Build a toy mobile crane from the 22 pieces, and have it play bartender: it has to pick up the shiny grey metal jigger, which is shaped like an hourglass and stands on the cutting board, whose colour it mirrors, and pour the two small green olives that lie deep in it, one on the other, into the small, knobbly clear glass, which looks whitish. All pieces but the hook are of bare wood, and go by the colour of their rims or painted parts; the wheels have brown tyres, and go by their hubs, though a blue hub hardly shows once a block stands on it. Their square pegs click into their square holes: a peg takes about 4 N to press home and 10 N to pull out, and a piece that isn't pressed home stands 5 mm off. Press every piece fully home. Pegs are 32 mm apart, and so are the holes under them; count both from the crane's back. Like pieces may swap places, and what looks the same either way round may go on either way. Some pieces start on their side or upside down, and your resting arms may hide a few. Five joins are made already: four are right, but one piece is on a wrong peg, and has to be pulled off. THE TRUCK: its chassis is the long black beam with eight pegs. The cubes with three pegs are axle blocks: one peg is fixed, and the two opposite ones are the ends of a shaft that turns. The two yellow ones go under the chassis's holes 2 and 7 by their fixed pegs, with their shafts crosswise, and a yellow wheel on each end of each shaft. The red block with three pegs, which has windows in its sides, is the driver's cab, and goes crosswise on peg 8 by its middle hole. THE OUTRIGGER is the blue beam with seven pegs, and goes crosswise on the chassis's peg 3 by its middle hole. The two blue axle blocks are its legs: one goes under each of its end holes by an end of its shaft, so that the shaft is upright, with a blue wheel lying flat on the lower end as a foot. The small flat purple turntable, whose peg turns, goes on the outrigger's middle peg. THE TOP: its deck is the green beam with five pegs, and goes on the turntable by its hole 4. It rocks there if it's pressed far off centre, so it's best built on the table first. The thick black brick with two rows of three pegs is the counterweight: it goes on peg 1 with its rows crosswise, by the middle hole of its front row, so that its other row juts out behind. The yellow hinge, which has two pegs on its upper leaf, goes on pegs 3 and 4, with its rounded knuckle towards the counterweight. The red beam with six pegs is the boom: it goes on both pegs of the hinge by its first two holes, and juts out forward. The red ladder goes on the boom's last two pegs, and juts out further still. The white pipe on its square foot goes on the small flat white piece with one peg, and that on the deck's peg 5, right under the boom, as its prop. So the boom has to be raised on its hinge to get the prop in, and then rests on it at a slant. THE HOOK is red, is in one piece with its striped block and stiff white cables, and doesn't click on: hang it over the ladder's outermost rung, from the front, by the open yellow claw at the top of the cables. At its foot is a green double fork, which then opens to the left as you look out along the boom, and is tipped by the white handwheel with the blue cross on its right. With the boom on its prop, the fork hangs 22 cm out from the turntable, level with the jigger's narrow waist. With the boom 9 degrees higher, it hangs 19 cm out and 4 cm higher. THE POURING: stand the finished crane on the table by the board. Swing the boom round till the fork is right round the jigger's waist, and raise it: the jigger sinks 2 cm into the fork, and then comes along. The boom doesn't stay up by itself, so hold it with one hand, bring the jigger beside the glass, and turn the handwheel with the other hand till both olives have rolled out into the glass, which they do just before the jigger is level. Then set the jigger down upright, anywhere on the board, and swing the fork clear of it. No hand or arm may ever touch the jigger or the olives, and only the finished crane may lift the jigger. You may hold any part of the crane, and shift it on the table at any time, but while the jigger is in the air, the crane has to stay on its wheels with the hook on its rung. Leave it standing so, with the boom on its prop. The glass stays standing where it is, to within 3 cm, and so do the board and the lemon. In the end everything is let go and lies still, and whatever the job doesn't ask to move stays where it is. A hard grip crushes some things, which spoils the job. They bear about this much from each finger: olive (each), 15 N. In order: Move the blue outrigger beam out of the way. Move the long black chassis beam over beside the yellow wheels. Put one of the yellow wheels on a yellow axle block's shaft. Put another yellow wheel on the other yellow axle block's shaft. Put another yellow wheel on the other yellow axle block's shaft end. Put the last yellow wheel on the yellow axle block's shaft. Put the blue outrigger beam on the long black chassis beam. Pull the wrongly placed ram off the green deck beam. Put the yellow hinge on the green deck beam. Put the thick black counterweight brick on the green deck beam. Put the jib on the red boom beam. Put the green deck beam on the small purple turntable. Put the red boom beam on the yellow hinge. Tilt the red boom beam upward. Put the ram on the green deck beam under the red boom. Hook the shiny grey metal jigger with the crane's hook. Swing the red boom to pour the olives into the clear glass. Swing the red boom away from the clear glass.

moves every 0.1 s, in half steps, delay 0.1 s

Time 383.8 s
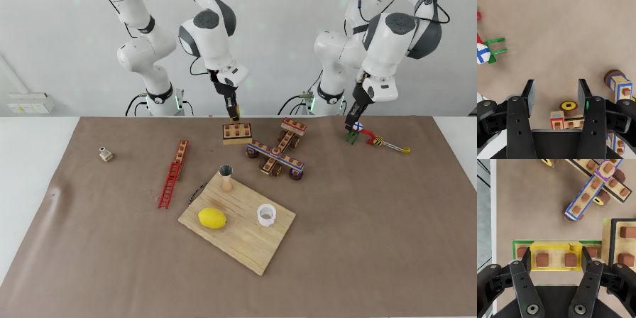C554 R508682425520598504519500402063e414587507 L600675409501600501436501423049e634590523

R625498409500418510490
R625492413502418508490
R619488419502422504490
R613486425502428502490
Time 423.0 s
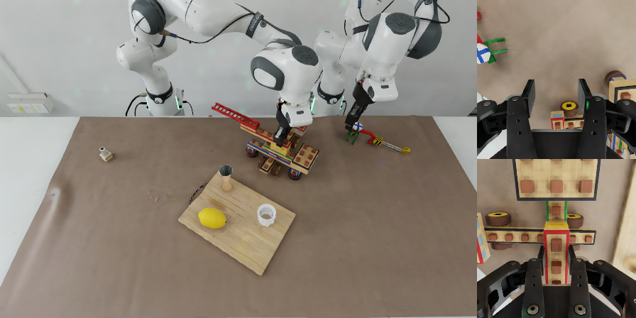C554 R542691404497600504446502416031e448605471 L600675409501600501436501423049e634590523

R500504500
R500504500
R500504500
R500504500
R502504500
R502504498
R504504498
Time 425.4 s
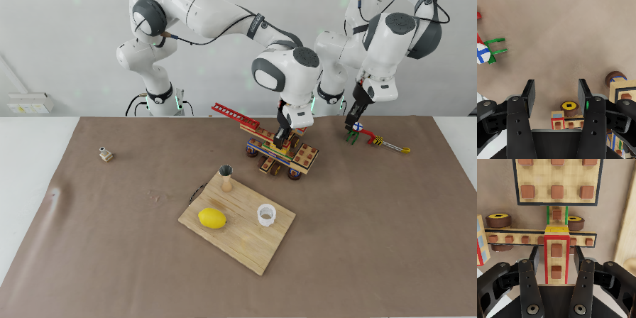C554 R543692403497600504447502415049e449606470 L600675409501600501436501423049e634590523

R494470502
R488440500500504502500 L486500502
R480412500 L472500504
R442396498502514502500 L440500508500496500500
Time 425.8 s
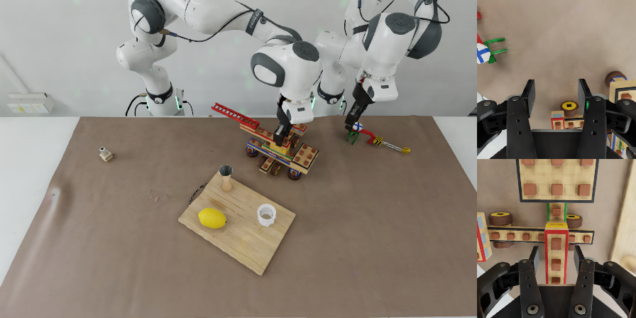C554 R542686404497600503447501415049e447603472 L599675409501600501436501423049e634590523

R408392493502522500500 L414500509
R364418491502534500500 L380502513500494502500
R334448497504542498500 L358504515502494502500
R316478505506546498500 L340506513502494502500
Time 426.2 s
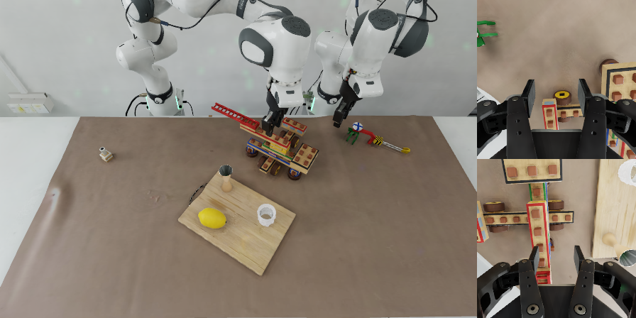C554 R526671400496600500438498422049e439597479 L585674413500600500438500421049e632590522

R310496511506548496500 L330510507504494502500
R316504511504548494500 L324512503504492500500
R320506513502548492500 L322514501504492500500
R326506513502548492500 L322514501504492500500
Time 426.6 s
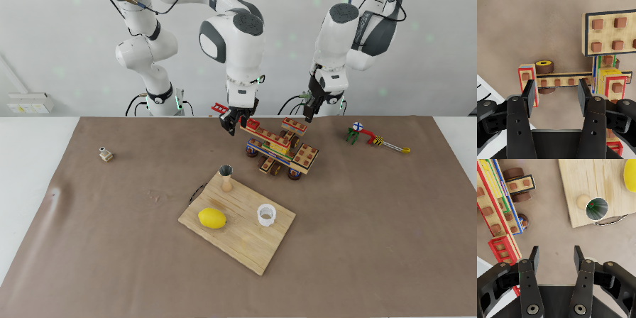C554 R496670398494600502423496436049e426590490 L560673417500600500440500420049e627588517

R330504511500548490500 L322514503506492502500
R332502509500548490500 L330516501506492502500
R334500507500548490500 L338516501506492502500
R338498505500548490500 L356520499506494502500
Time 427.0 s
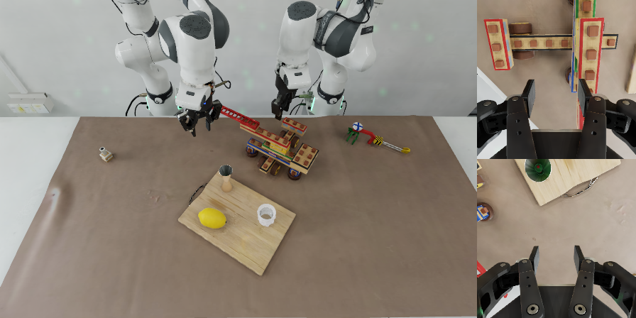C554 R467670397494600502411495454049e417587502 L536673420500600501443500418049e617587508

R340496503498548488500 L368522497506494502500
R342496499498546488500 L398532495504496502500
R340496497498546490500 L420542495504496502500
R340494495498546490500 L448548494504496502500
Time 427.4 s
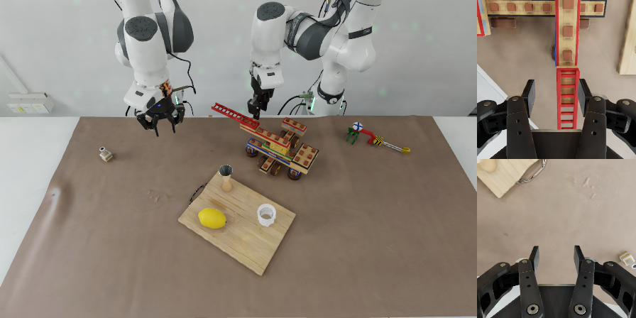C554 R440671397496600503403497475049e412586510 L520675421500600501444501417049e609588502

R338494493496546492500 L468548494504496502500
R336494489496544494500 L478536494
R332494487496544496500 L484526494
R336496487496542498500 L486520496
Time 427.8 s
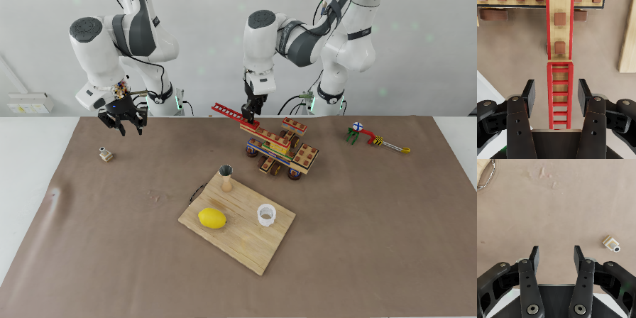C554 R413671396499600502400500497049e409586513 L518679420500600501445501417049e606588500

R340498485496540498500 L486518498
R358504485496536498500 L486518498
R372510483498532500500 L486518498
R396518479500526500500 L488516498
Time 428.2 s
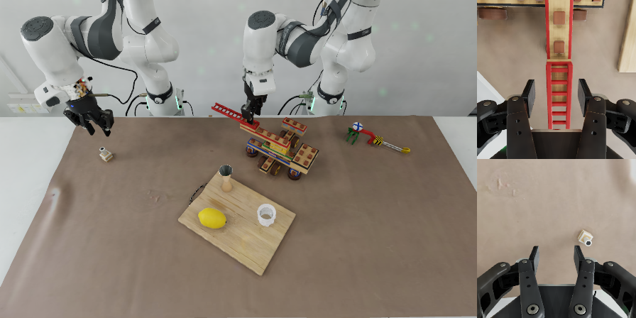C554 R390671396501600500401501516049e408586513 L517680420499600502445501416049e606588499

R412524475500522500500 L492514498
R432522473502516500500 L496508498
R446520474502512500500
R464510476502508502500 L500496498
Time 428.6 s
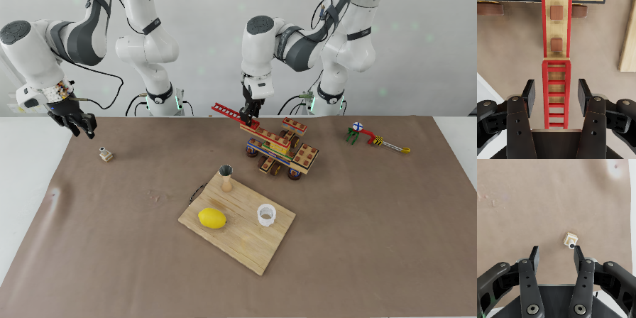C554 R380675396501600500403501524049e407586511 L516682420499600503446502416049e604589498

R476502476 L500494498
R482496478 L500494498
R484494478 L502496500
R484494478
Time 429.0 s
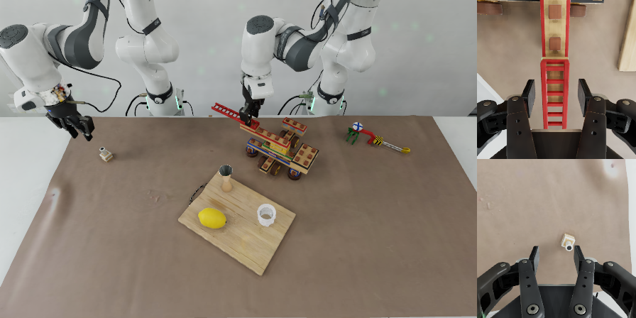C554 R378675395501600500403501525049e407586510 L516681420499600502446501416049e604589498

R486496480
R488500486
R494502492
hold
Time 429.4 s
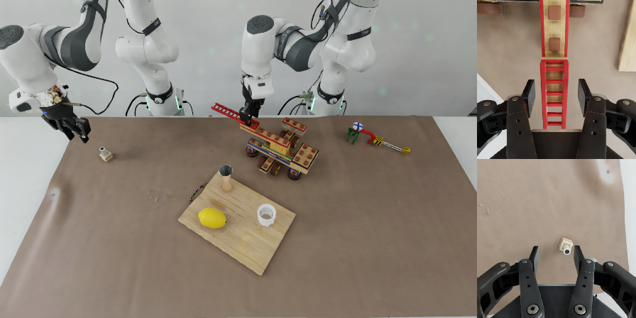C554 R376675392500600500403500526049e407586507 L516681419499600502446501416049e604589498

R502500504
R504496508
R504496508
R504496508
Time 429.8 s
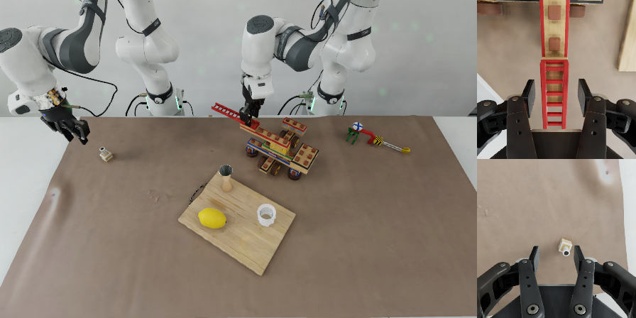C554 R376675392500600501404500526049e407586506 L516681420499600502446501416049e604589498

R504496506
R504496506
R504496504
R504496504
R504496504
R504496504
R504498504
R504500504
